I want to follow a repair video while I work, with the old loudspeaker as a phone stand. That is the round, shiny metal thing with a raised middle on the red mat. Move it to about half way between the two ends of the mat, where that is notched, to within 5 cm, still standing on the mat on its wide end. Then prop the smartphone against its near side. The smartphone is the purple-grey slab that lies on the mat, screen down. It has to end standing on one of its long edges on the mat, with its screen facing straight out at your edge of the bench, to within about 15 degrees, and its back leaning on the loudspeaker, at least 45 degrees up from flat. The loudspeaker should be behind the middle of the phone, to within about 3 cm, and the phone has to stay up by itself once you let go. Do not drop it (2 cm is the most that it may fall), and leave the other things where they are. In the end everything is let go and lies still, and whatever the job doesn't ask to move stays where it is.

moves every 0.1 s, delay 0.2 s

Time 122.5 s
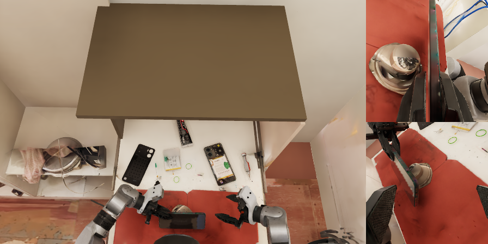C562 R537751304417547530551541576082e577738250 L498763297587541472500443418009e438737271

L500498498
L500498498
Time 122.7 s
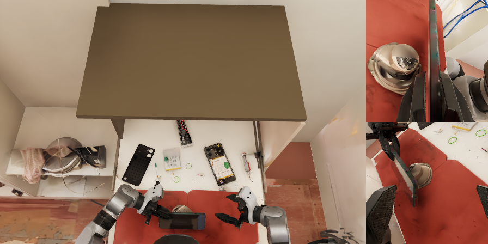C562 R537751304417547530551541576082e577738250 L498763296586541471499443418009e438737271

hold
hold
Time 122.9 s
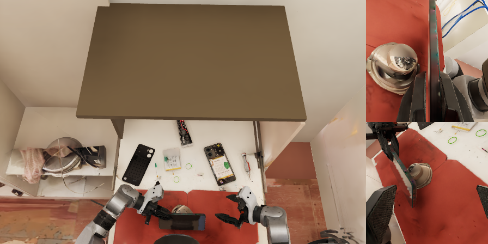C562 R537751304417547530551541576082e577738250 L498763296586540470499442418009e438737271

hold
hold
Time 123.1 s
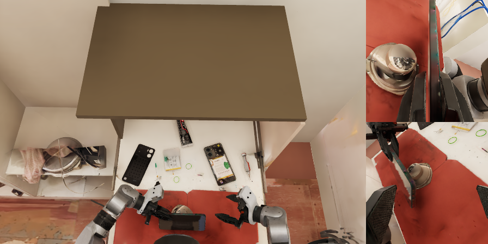C562 R537751304417547530551541576082e577738250 L498763296587540470498442418009e438737271

L498503501
L497506503
L497507503
